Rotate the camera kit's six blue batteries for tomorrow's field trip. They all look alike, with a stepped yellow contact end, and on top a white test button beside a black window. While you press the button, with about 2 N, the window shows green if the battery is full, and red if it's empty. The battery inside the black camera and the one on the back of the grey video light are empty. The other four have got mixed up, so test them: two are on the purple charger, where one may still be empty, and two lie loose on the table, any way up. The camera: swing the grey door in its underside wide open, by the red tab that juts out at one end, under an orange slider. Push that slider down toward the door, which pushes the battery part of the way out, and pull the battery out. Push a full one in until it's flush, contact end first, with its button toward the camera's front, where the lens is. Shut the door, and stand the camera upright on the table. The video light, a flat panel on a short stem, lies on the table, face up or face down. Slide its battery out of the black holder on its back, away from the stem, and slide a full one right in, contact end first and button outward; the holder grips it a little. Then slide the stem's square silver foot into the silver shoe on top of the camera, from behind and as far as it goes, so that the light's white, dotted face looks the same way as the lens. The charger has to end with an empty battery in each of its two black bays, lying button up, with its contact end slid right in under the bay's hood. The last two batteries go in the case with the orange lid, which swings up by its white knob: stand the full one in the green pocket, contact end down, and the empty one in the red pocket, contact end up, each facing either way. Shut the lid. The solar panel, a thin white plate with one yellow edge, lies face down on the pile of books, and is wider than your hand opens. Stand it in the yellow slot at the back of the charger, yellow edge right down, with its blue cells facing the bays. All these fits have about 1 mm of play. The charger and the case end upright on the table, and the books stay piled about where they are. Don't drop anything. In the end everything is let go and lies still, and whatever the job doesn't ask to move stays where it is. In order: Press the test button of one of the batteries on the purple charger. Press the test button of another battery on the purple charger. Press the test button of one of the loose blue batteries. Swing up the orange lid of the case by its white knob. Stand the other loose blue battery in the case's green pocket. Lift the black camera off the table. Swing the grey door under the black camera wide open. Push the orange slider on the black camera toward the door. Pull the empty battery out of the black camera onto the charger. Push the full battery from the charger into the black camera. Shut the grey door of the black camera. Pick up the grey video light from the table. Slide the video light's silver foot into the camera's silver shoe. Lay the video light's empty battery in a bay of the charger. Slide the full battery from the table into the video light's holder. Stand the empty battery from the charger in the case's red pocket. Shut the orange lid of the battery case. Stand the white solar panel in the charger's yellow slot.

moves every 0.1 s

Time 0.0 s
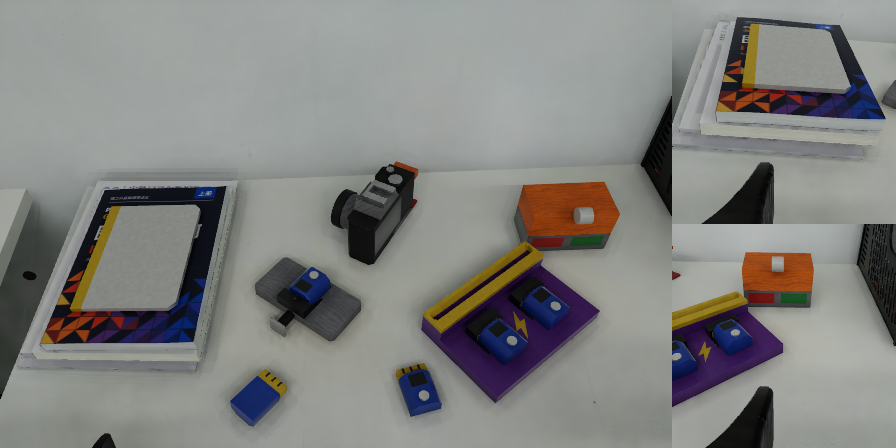C548 R580606294500532595600498501100 L436609294512533594599488492100

R497492503493497498483
R494485507486495495483
R491479514482493493473
R490478519481492492481
R488483525480491491474
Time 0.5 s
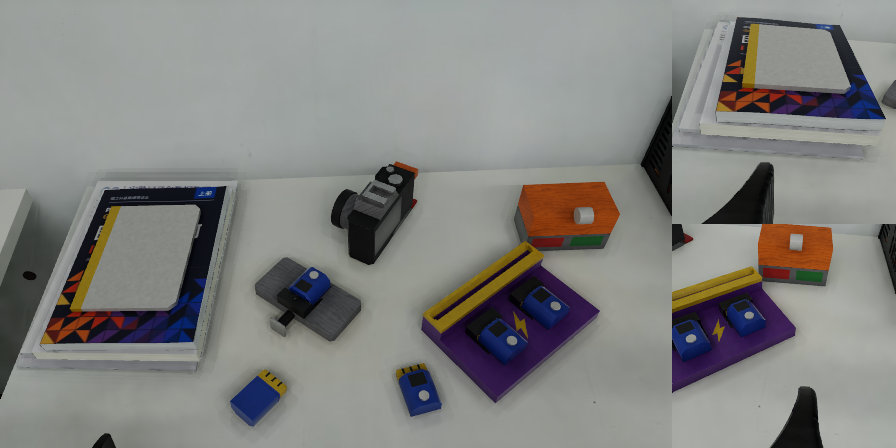C548 R577600298495551586599494509062 L436609294512533594599488492100

R487487529479490492482
R487493534480489491474
R485497536480488492482
R483504538481489494474
R483508539481489494482
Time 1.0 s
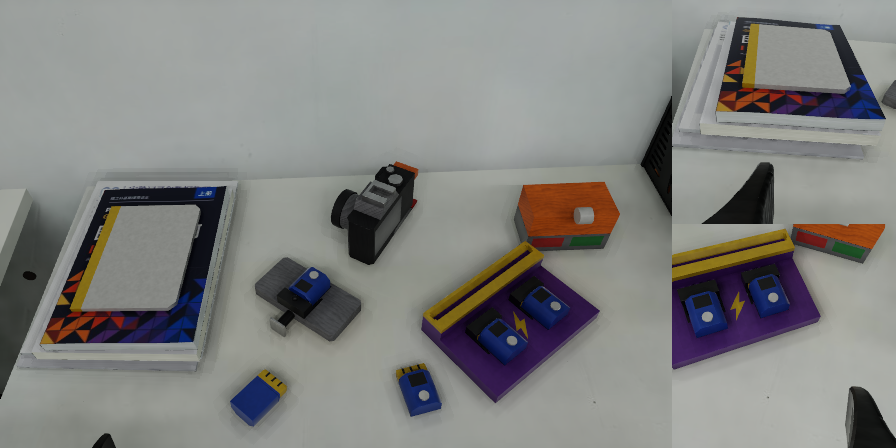C548 R571599312491574567596488527019 L436609294512533594599488492100

R487508529486492496491
R486511527487492496485
R484517529486491496485
R484515528488492497500
R484520527488492497500
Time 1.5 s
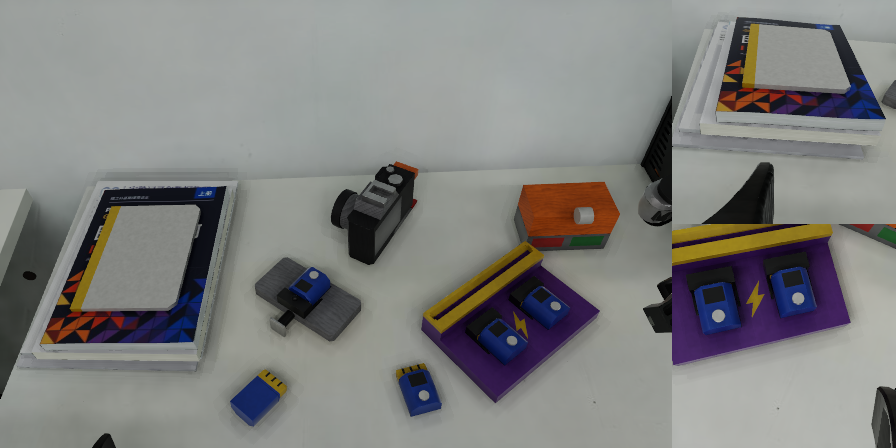C548 R566605324489587549592490539000 L436609294512533594599488492100

R483523527487491497500
R483525527487491497500
R483528525487491497500
R483530523488491497500
R483530521488492497500
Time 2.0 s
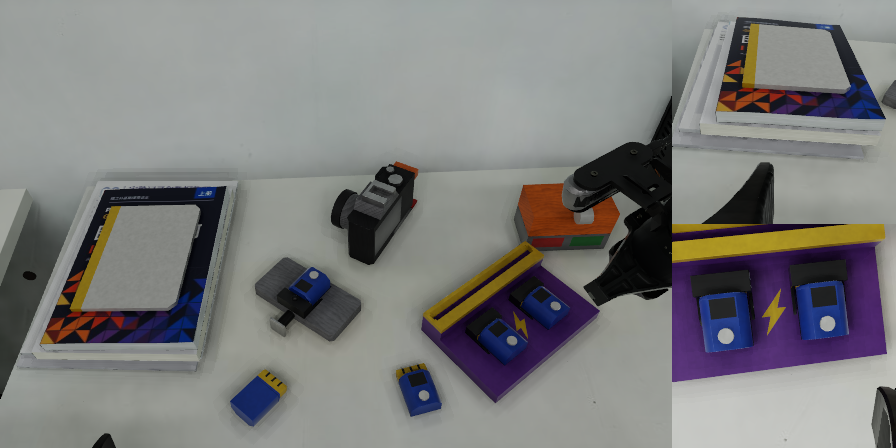C548 R561615333488594533587494550000 L436609294512533594599488492100

R487522514492494498500
R489519510493495499500
R491517508494495499500
R491517508494496500500
R492515506495496500500
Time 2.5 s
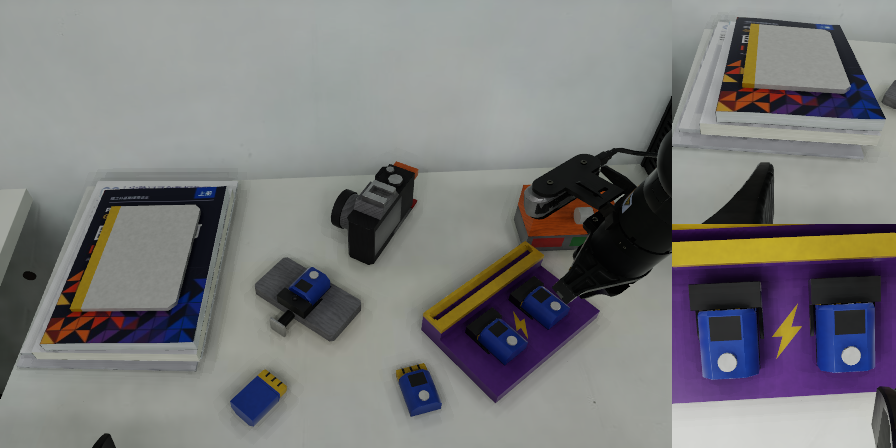C548 R557624338488597522583498556000 L436609294512533594599488492100

R493513505496497500500
R494510504497497499500
R494509504497497499500
R494508504497497500500
R495508504497497500500
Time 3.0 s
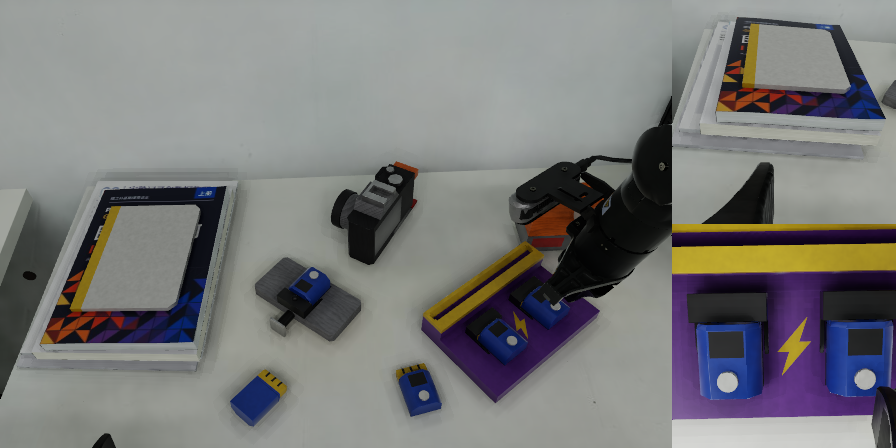C548 R555629340488598517581500559000 L436609294512533594599488492100

R496508503497498500500
R497505502
R497502500
R497501500
R498500500
R498500500
R498500500
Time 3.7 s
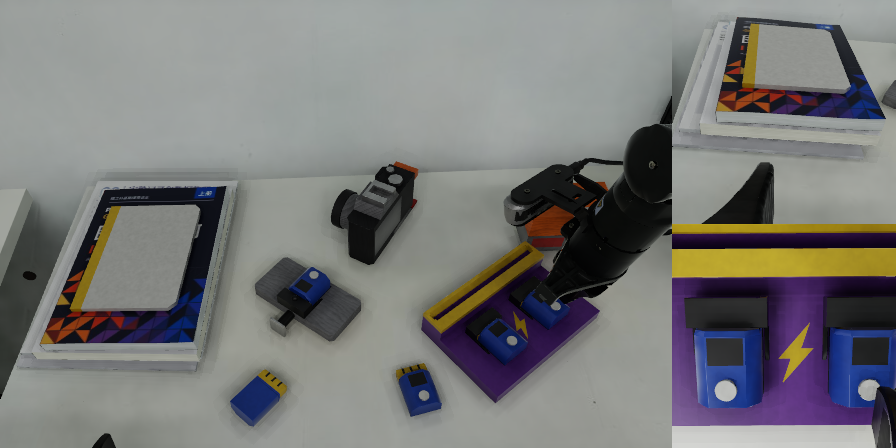C548 R555631341488598516581501559000 L436609294512533594599488492100

R498501500
hold
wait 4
R500502499
R500505498
R500505498
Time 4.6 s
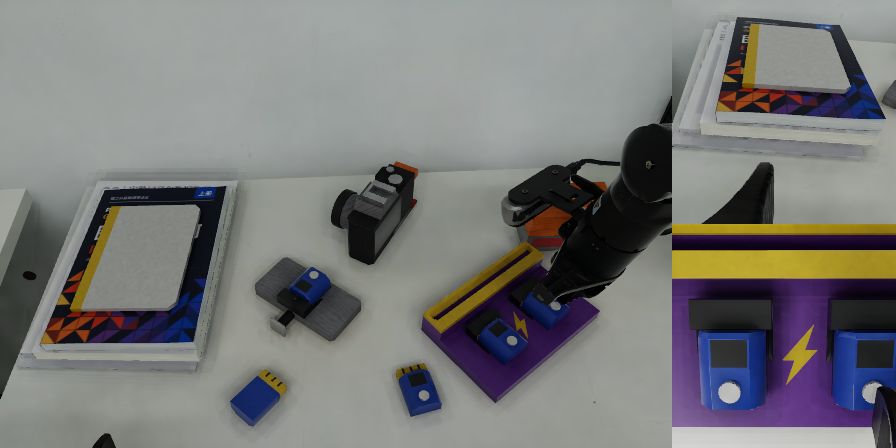C548 R554631341487598515580501560000 L436609294512533594599488492100

R500508498
R501510498
R501509498
R501509498
R501510499
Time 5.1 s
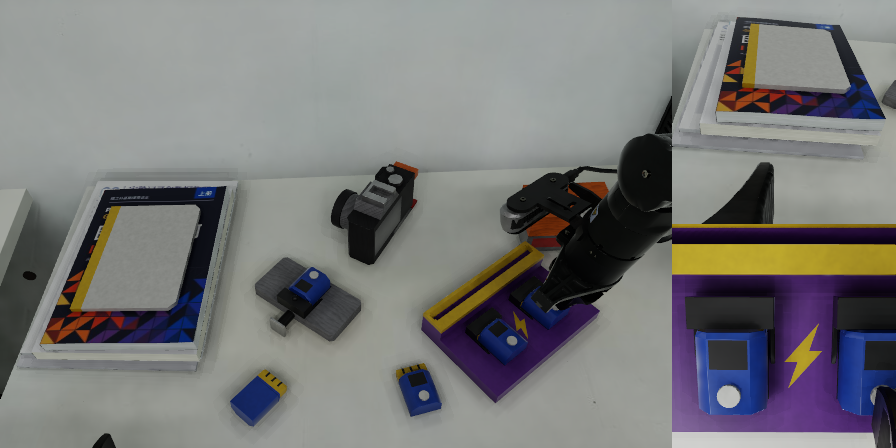C548 R554633340487598515580501560000 L436609294512533594599488492100

R501509499
R501509499
R501510499
R501508499
R501507499
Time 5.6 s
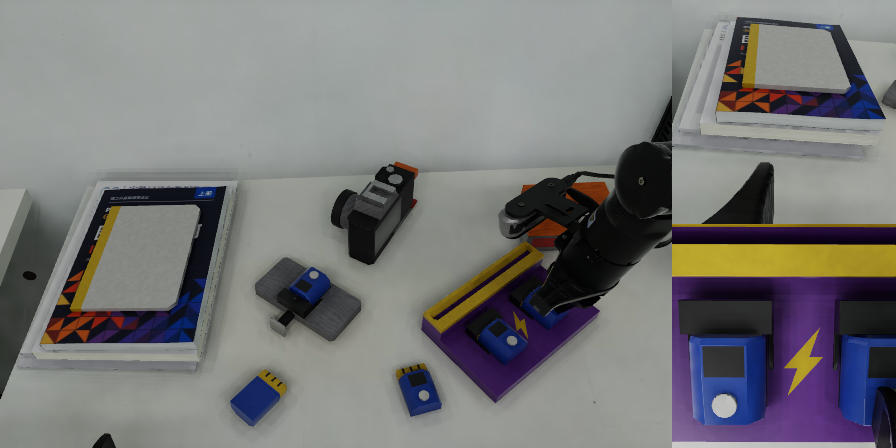C548 R554635341487598515580501560000 L436609294512533594599488492100

R501507498
R501507497
R501507497
R501507497
R501506498
R501504498
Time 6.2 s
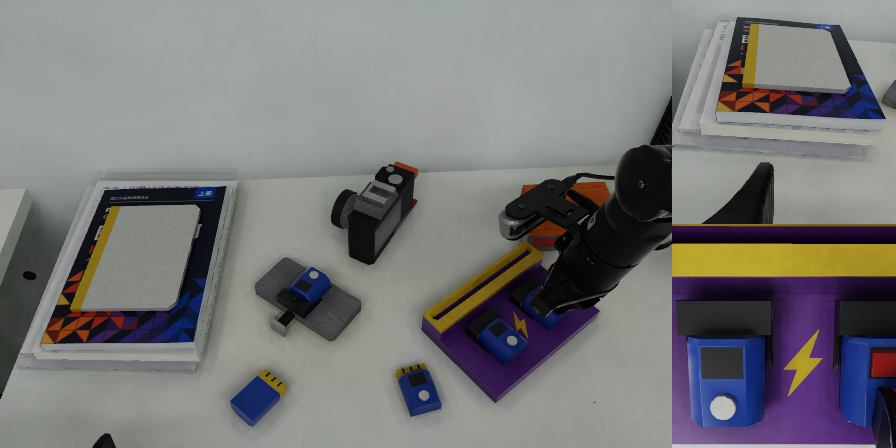C548 R554635341487598516580501560000 L436609294512533594599488492100

R500500500
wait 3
R500494499
R501488498
R501483498
R501478498
R489481490
R479483487
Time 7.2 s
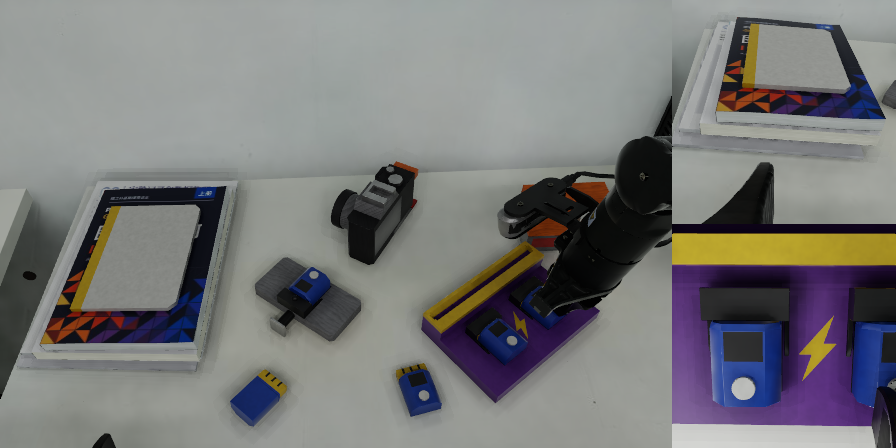C548 R552633338487598513580503560000 L436609294512533594599488492100

R476486488
R480490488
R485491490
R488491492503501500500
R490490494503501500500
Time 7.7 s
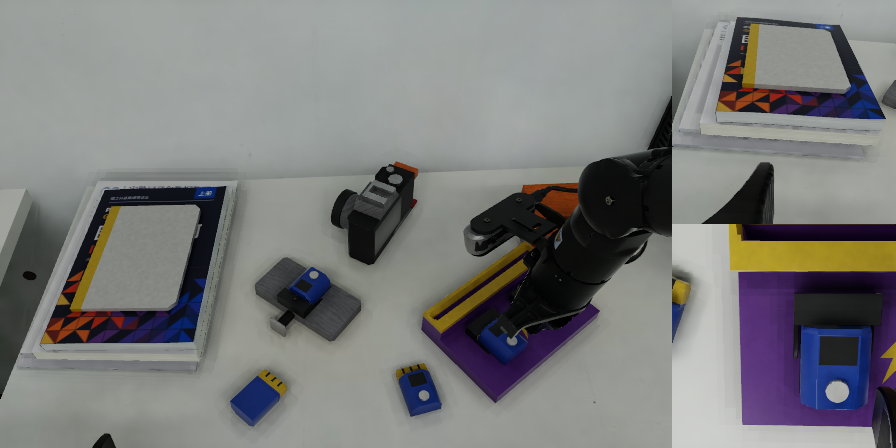C548 R543632332487598512580503560000 L436609294512533594599488492100

R492490496503501500500
R493490497503500500500
R494491497503500500500
R495491498503500500500
R495491498503500500500
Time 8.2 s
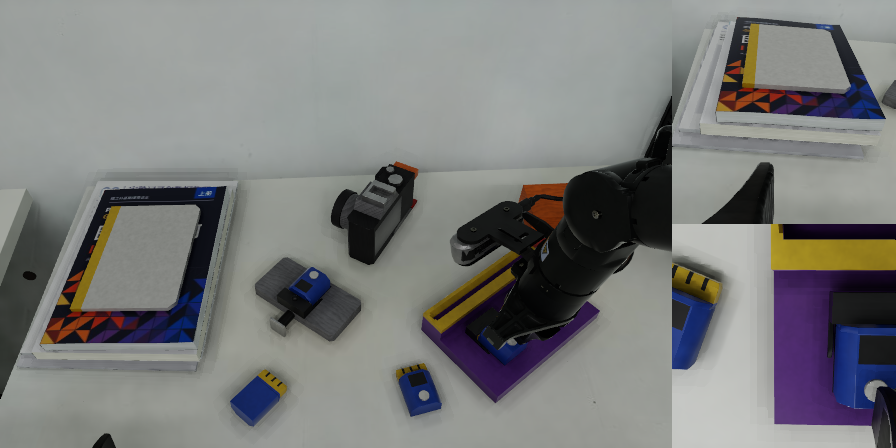C548 R540632329487598512580504560000 L436609294512533594599488492100

R496490499504500500500
R498490501504501500500
R500490503503501500500
R501490504503500500500
R502490504503500500500
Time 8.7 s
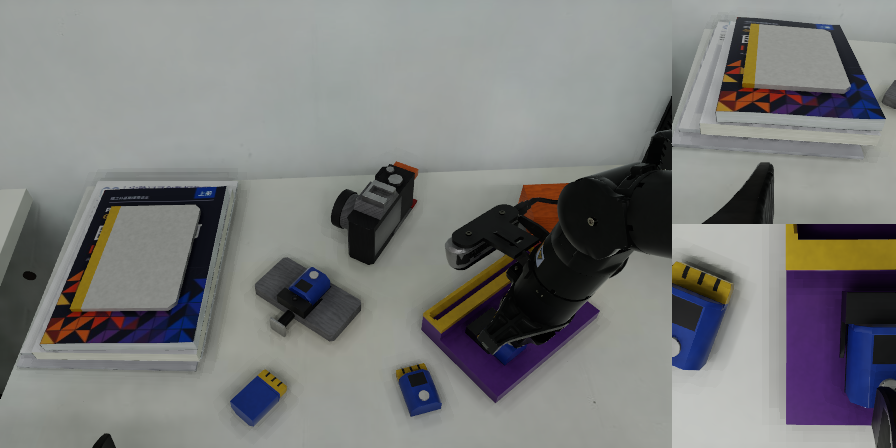C548 R539632329487598513580503560000 L436609294512533594599488492100

R501490504
R501492503
R501495502
R500497501
R500498501
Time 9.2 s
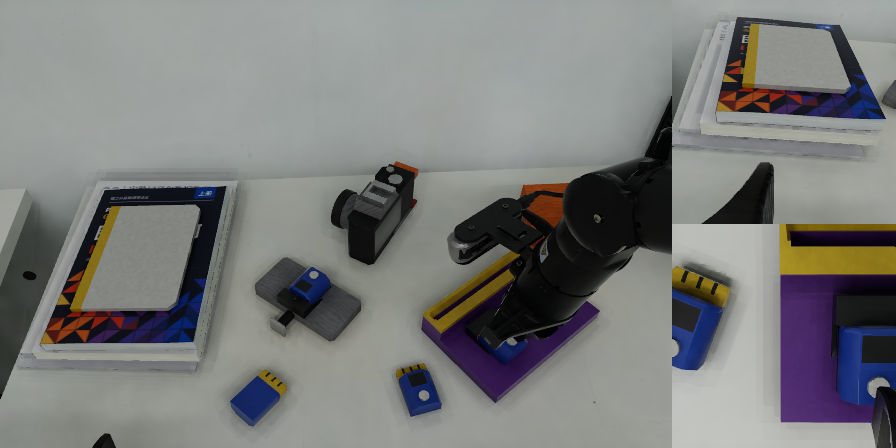C548 R539630329487598515580502560000 L436609294512533594599488492100

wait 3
R501503500
R502506500
R502506500
R502509500
R502512499
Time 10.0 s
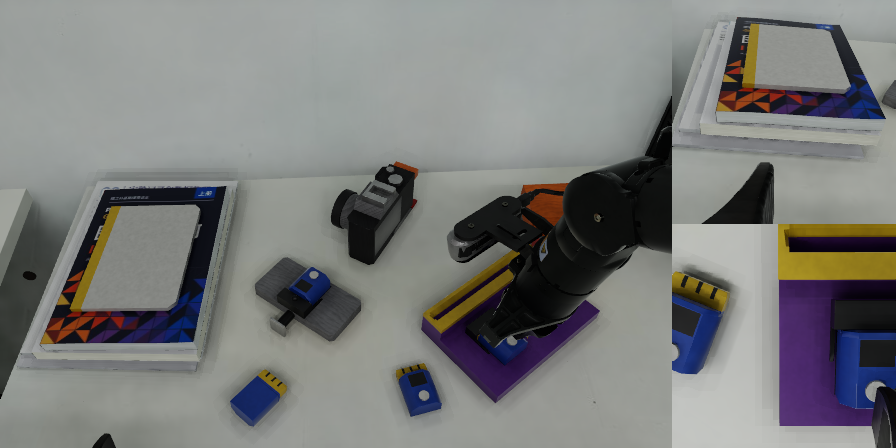C548 R539630330487598516580501560000 L436609294512533594599488492100

R502512499
R502514498
R502515498
R502515498
R502516498
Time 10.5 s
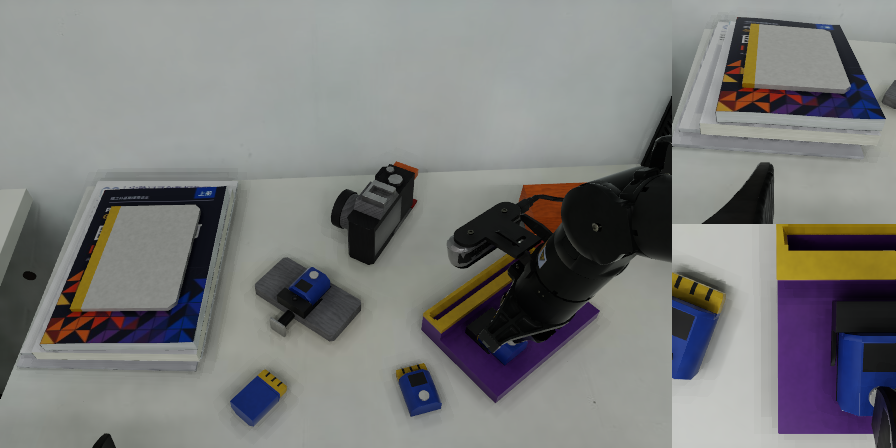C548 R539632330487598516580501560000 L436609294512533594599488492100

R502517498
R502515498
R501512498
R501510498
R502509498
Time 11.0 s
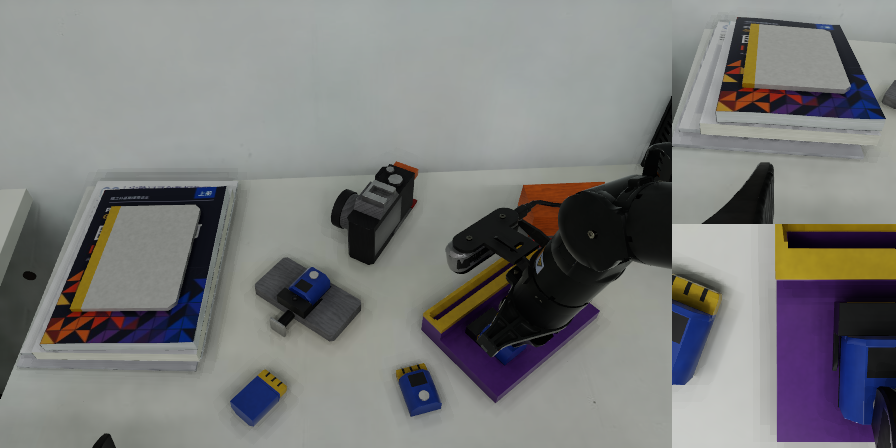C548 R539634330487598516580501560000 L436609294512533594599488492100

R502509498
R502509498
R502507498
R502505498
R501505498
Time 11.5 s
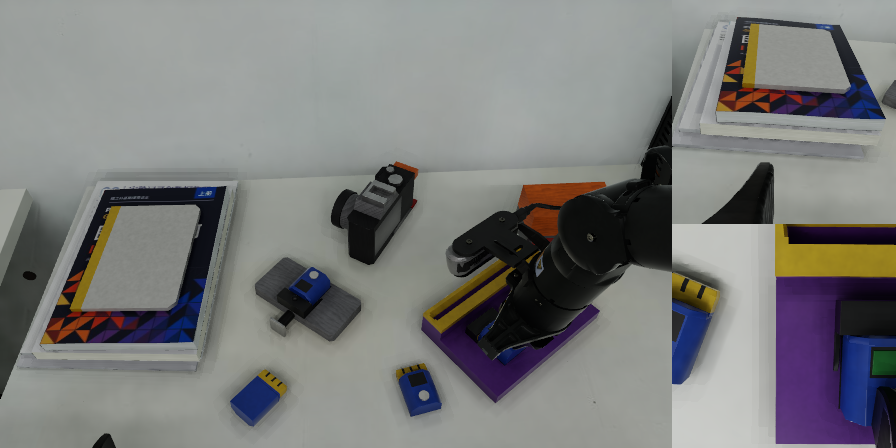C548 R539635330487598516580501560000 L436609294512533594599488492100

R501504498
R501503499
R501503499
R500500500
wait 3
R500494499
R500488499
R500482498
R500477498
R487482493500502500500
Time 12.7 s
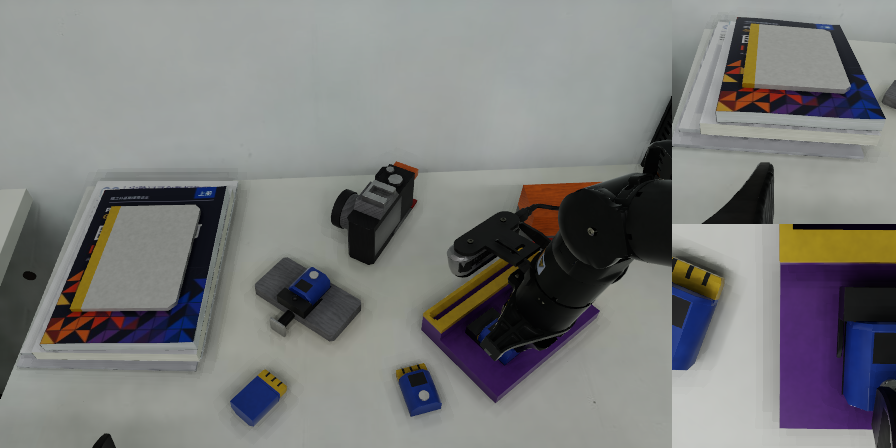C548 R540634328488598513580502560000 L436609294512533594599488492100

R471486491501504501500
R471488494502504501500
R467491490502504501500
R465494488502504500500
R464496486502505500500
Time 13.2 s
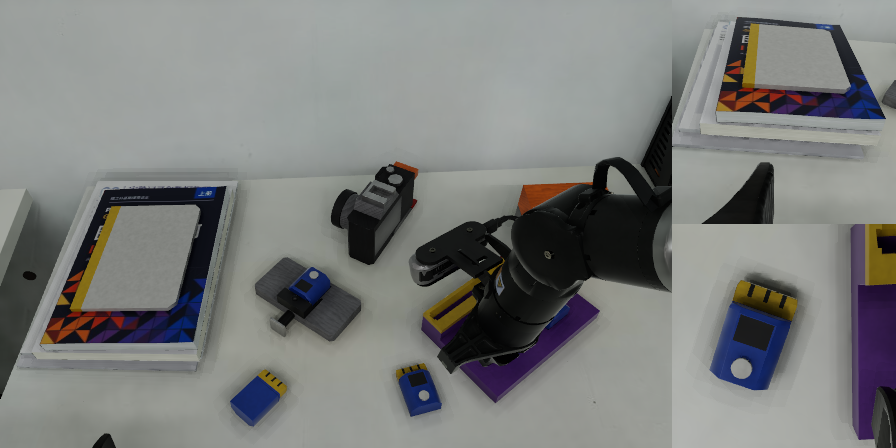C548 R528634323488598513584503555000 L436609294512533594599488492100

R473495491502503500500
R478494493502503501500
R479493494503502501500
R480493495503502501500
R480492495503501502500
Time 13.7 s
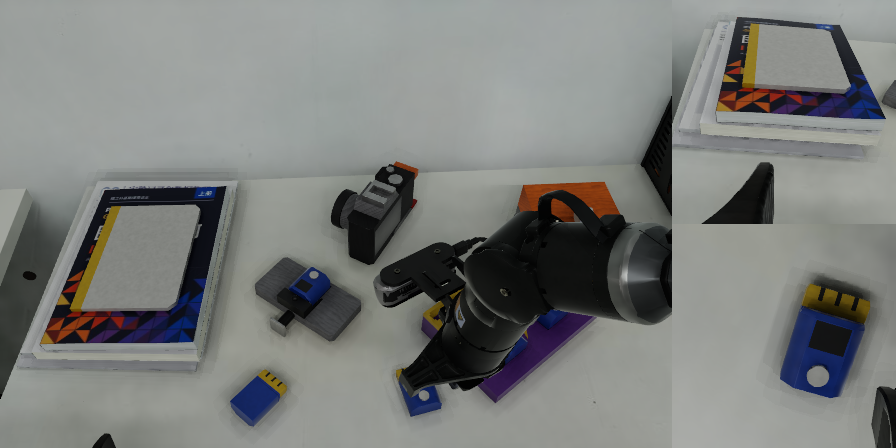C548 R521635319490599513586502551000 L436609294512533594599488492100

R482492497503501502500
R484492499503501502500
R485492499503501501500
R486492499503500501500
R486492499503500501500
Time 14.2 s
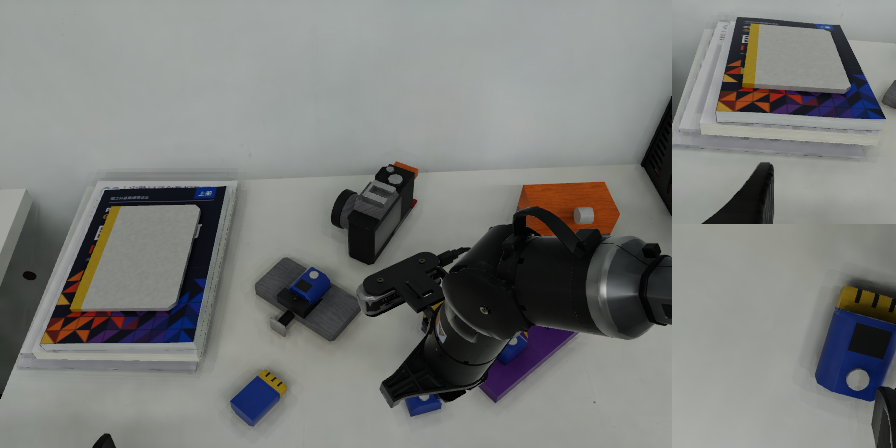C548 R517636317490599513587502549000 L436609294512533594599488492100

R487492499503500501500
R489491501503500502500
R492491502503500502500
R493490503503499501500
R494491503503499501500
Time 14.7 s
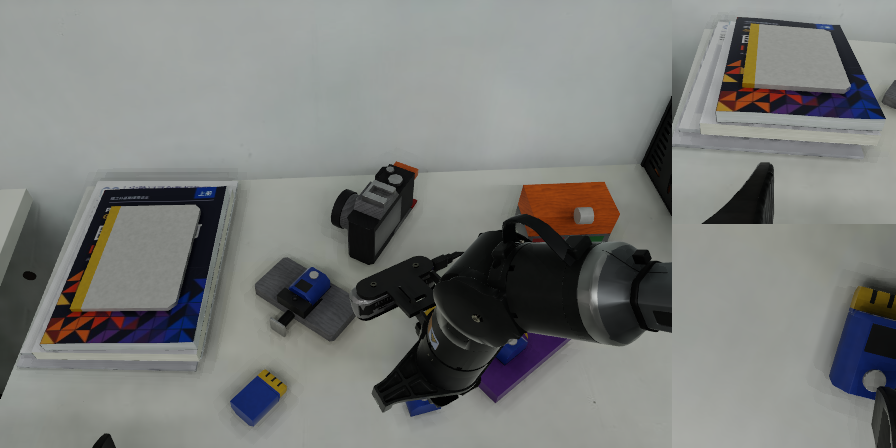C548 R516636316490598514588502548000 L436609294512533594599488492100

R494491503503499501500
R494491503503499501500
R495492503
R497493502
R499495501
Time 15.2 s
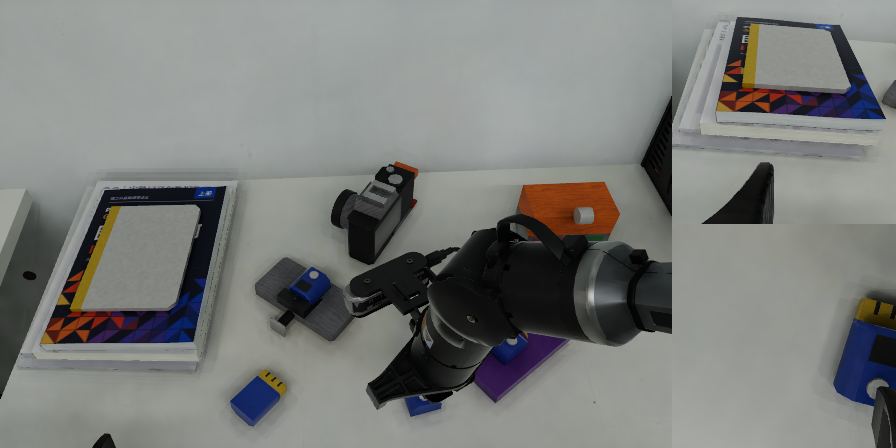C548 R514635317489598516587502549000 L436609294512533594599488492100

R500496500
R500497500
hold
hold
hold
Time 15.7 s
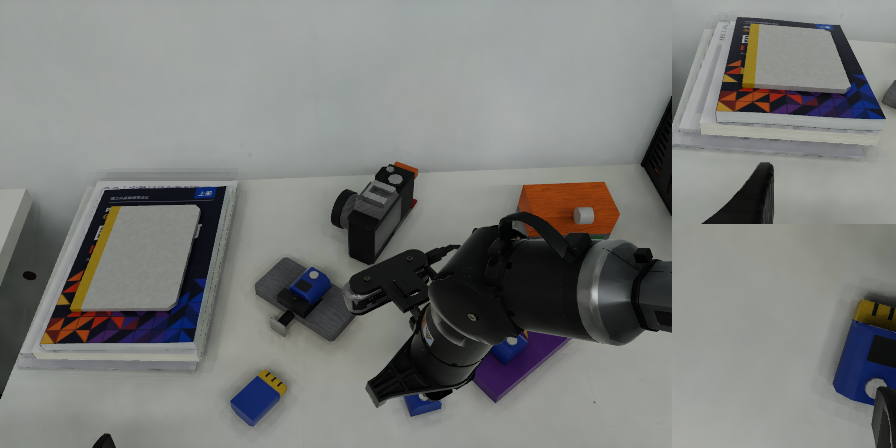C548 R514634317489598516587502549000 L436609294512533594599488492100

hold
R501503500
R502506500
R502507500
R502509500
R503512499
R503512499
R503514499
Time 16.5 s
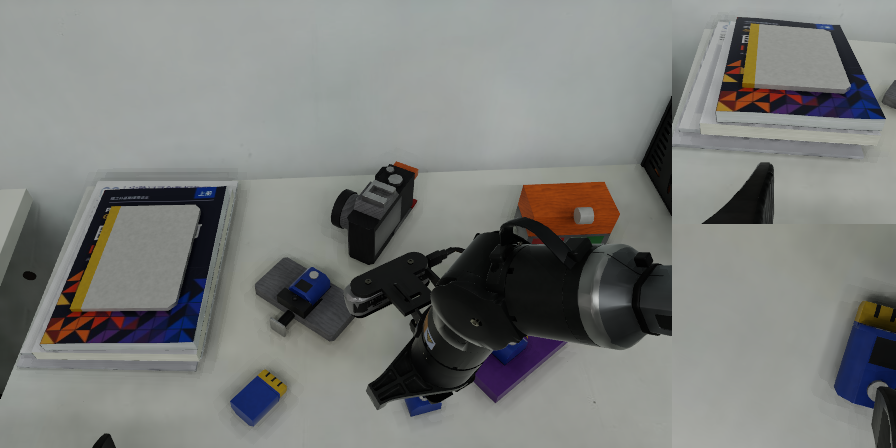C548 R514635317488598517587502549000 L436609294512533594599488492100

R503516499
R503516499
R503516499
R503517499
R503516499
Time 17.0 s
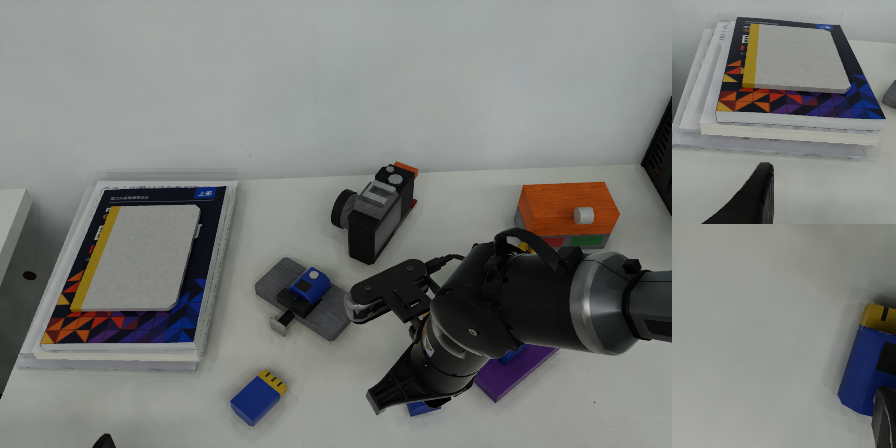C548 R514638317488598518587502549000 L436609294512533594599488492100

R503513499
R504511499
R504509499
R504509498
R503509498
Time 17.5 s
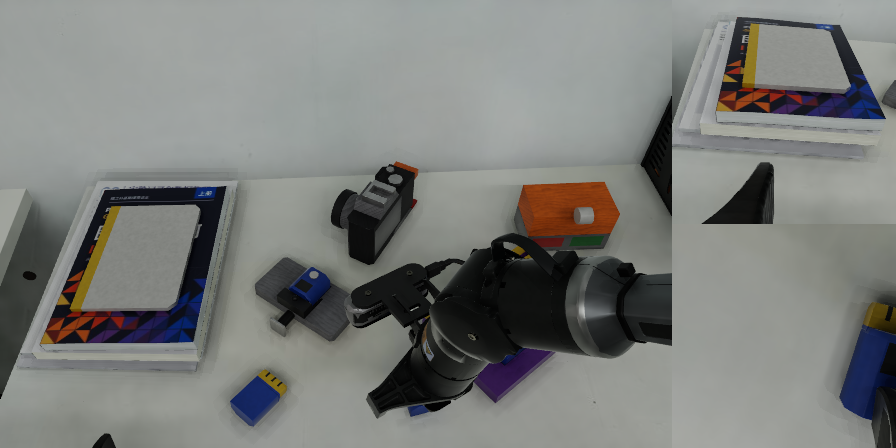C548 R514639317488598517587502549000 L436609294512533594599488492100

R503508499
R502506499
R501505499
R501504499
R502504499
R501496499
R501489499
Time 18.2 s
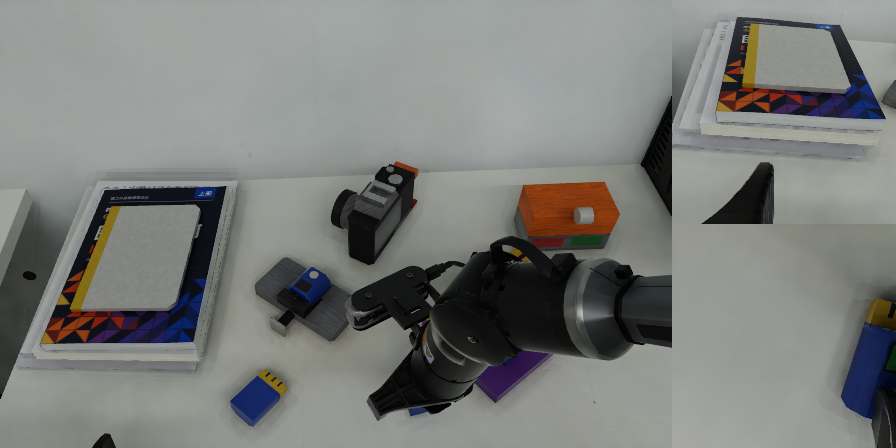C548 R514639317488598517587502549000 L436609294512533594599488492100

R501482499
R502476499
R509476511501504501500
R514476526504507503500
R511480526504506504500
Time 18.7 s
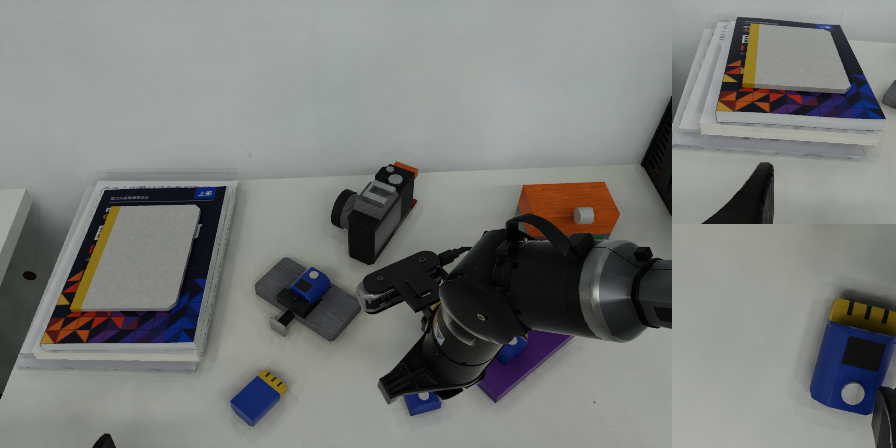C548 R518636320491598517589501545000 L436609294512533594599488492100

R514480529505507505514
R516479532506507505509
R517478534507508506505
R519476536508508506510
R521475537509509506512
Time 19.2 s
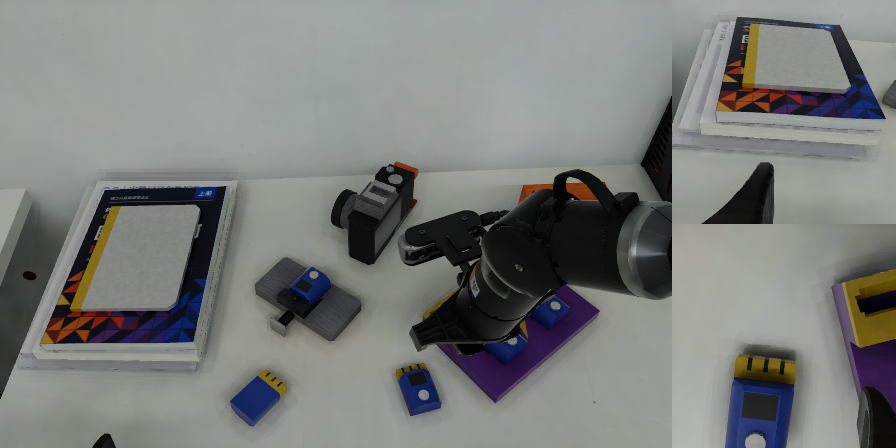C548 R527634331490597523593501536016 L436609294512533594599488492100

R522475536509509505507
R525475536509509505513
R527475535509509504512
R528475534510508504506
R530474533510508503512
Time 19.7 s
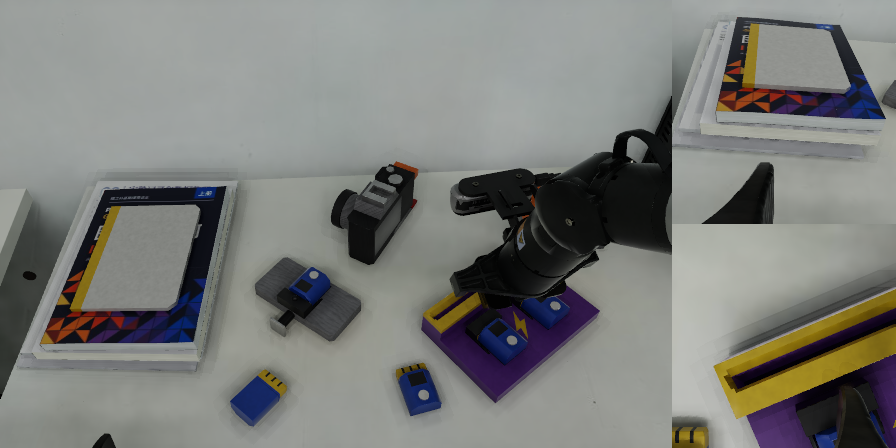C548 R539630343491595531597502523034 L436609294512533594599488492100

R532473533510508503512
R531473531510507502506
R533472529510507502500
R534472528510507502500
R533472526510507501500
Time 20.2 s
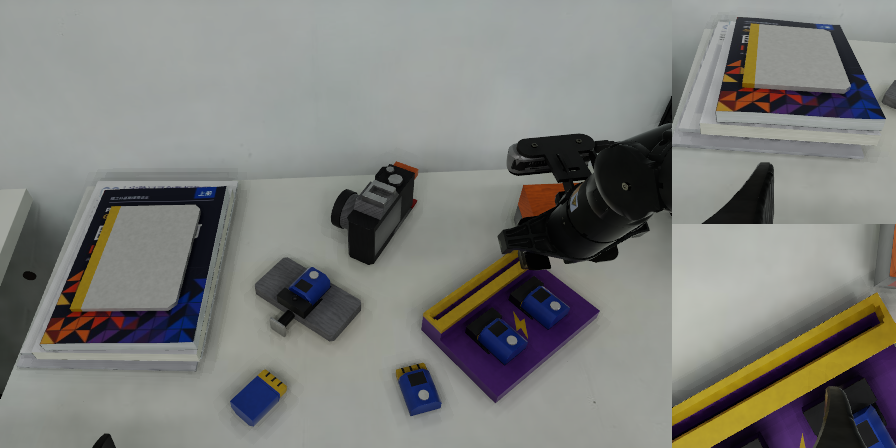C548 R553626353494592539599502512043 L436609294512533594599488492100

R522476520509505501500
R518477516508504501500
R517477515508504501500
R517477514507504501500
R515477513507503501500
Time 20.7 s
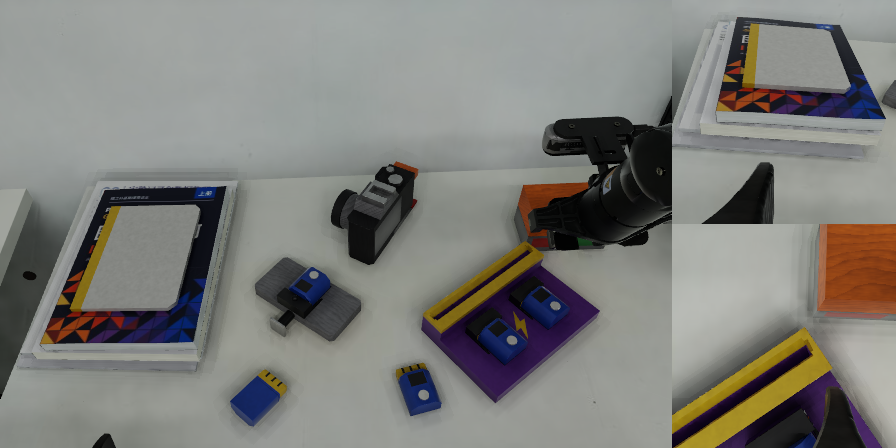C548 R561624357497590543600501505043 L436609294512533594599488492100

R513478512507502501500
R510479511507502500500
R509479511506502501500
R508480510506502501500
R509479510506502501500
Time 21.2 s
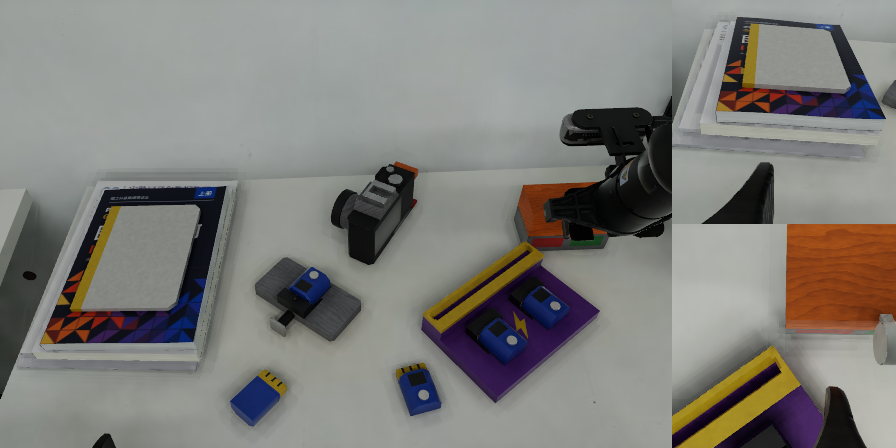C548 R565623359498589546600501502043 L436609294512533594599488492100

R507480509506502501500
R504481508505501501500
R502481507505500501500
R501481507505500501500
R500482506505500501500
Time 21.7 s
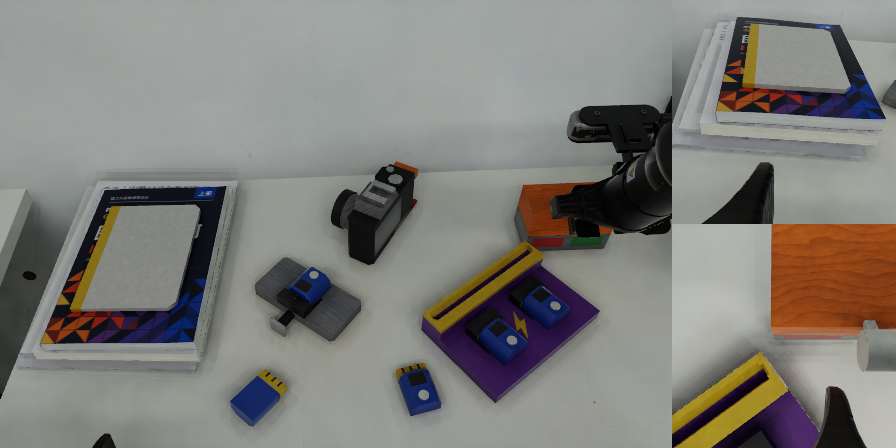C548 R567622359499589546600501502043 L436609294512533594599488492100

R500482506505500501500
R500482506505500501500
R500485505504500501500
R499491503
R499496501
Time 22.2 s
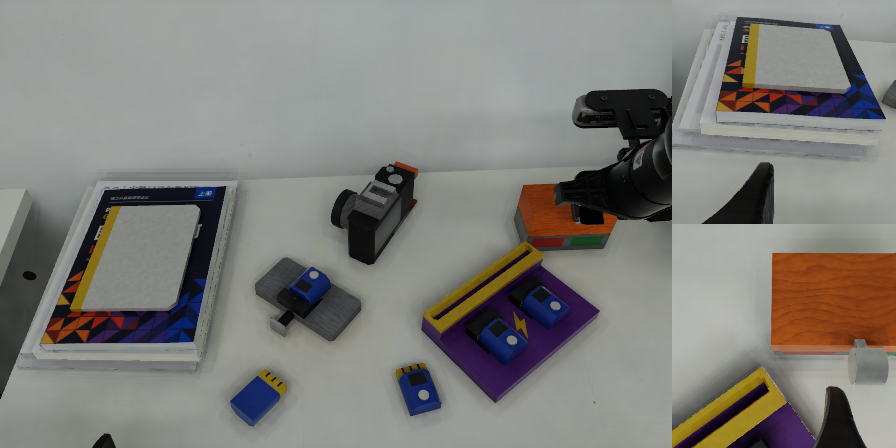C548 R567618361498586550600501502043 L436609294512533594599488492100

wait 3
R500508505
R499515510
R499520513
R500525512
R500523509
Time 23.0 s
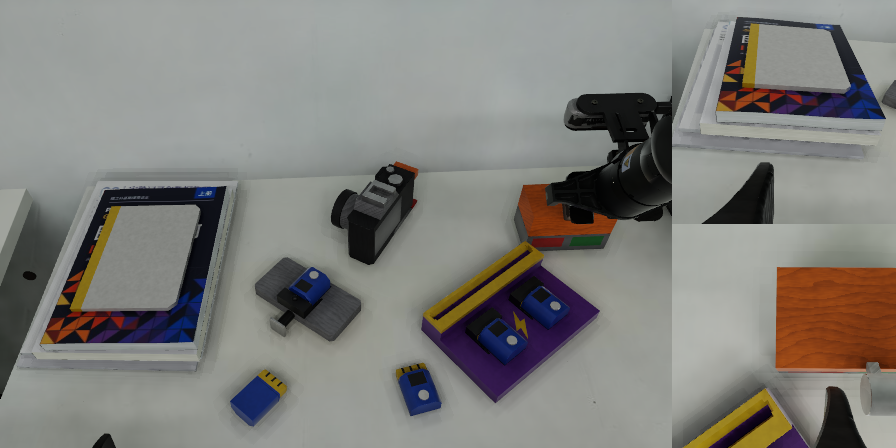C548 R566622365498586551600502502043 L436609294512533594599488492100

R501519507
R501513504
R501510502
R501508501
R501507500
R501507500
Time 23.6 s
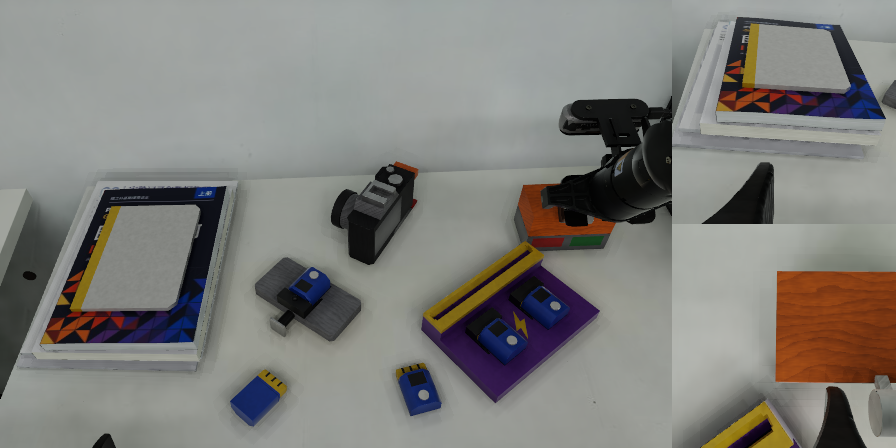C548 R566624366497586551600502502043 L436609294512533594599488492100

R501508500
R501506500499501499467
R501504499499501499467
R501501500500500499480
R500501500500499500495
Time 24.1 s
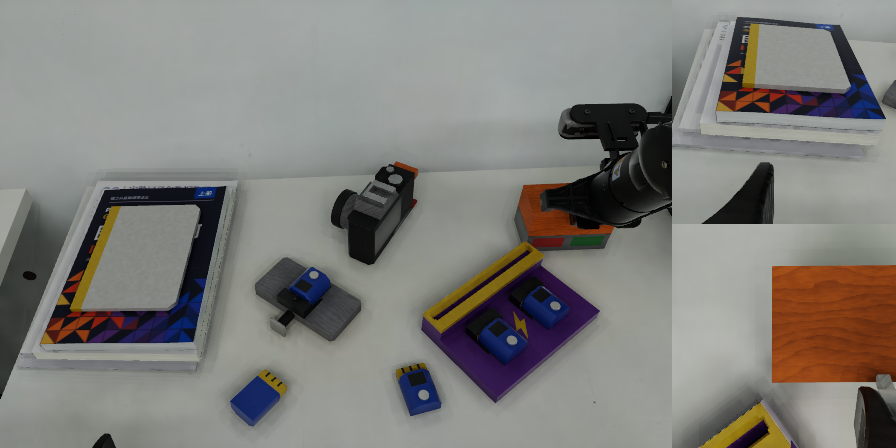C548 R567626366498586551600501501016 L436609294512533594599488492100

R500501500500499500495
R500501499500500500495
R500500499500500500505
R499500500
R500493506501500500500
R500485513502500500500
R500479520504500500500
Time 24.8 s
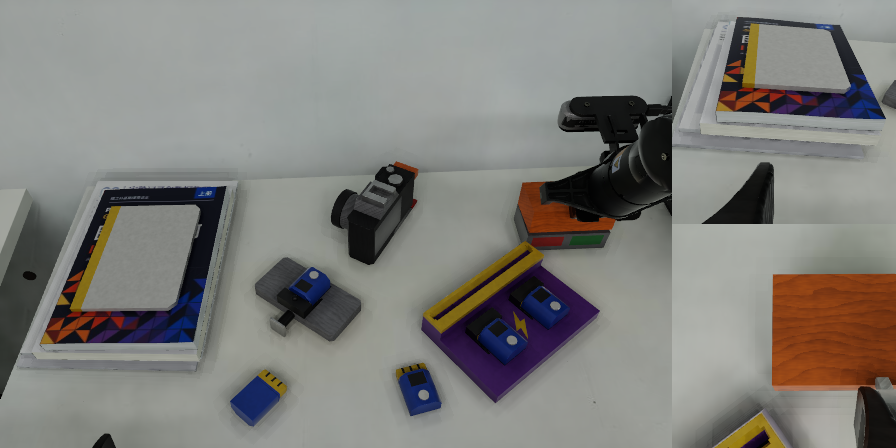C548 R567623369498585552600501501016 L436609294512533594599488492100

R500477523504500500500
R500482524503500500500
R500485524502500500500
R500489525503500500500
R500491526503500500500
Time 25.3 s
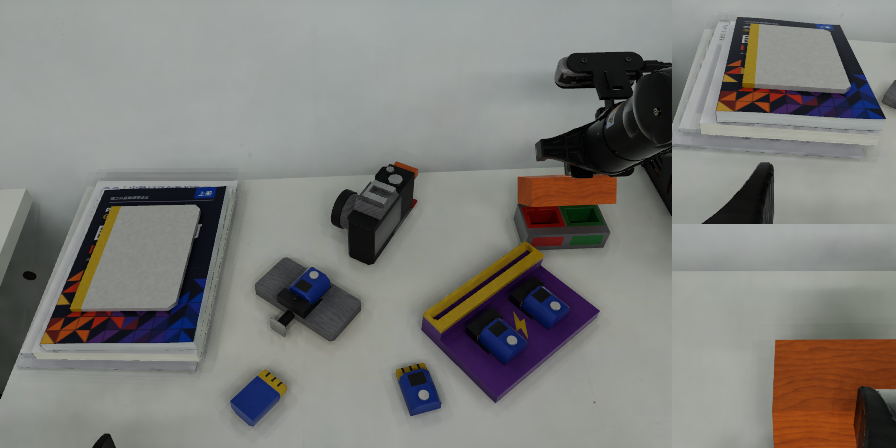C548 R567617379498582557600501501016 L436609294512533594599488492100

R500495527503500500500
R500498528503500500500
R500501527503500500500
R500504525503500500500
R500504518
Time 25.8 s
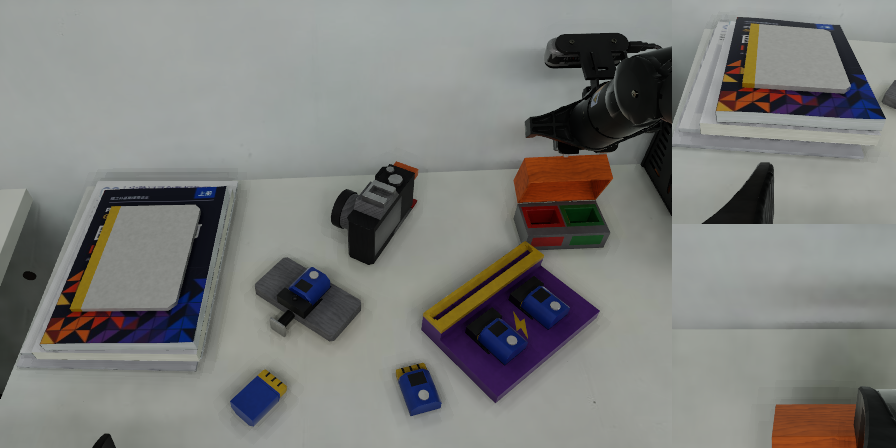C548 R567617392498579562600501501016 L436609294512533594599488492100

R500504514
R500505512501500500500
R500505511
R500504508501500500500
R500504507
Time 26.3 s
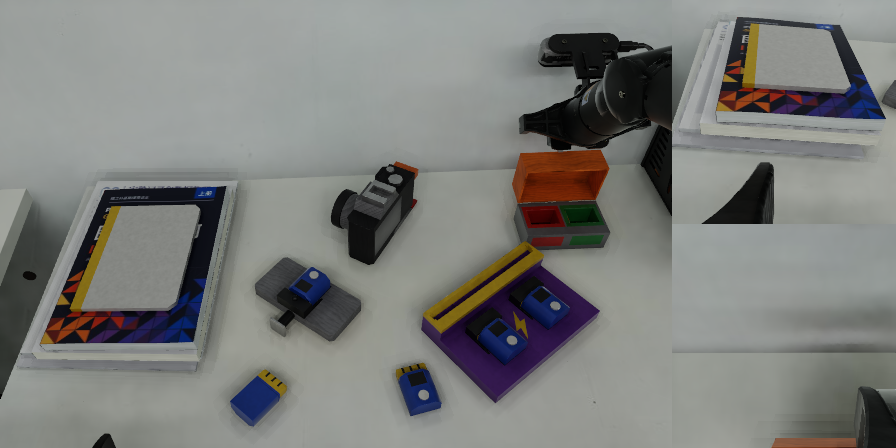C548 R567620397498577563600501501016 L436609294512533594599488492100

R500504507501500500500
R500504507
R500504507502500500500
R500503504
R500501502
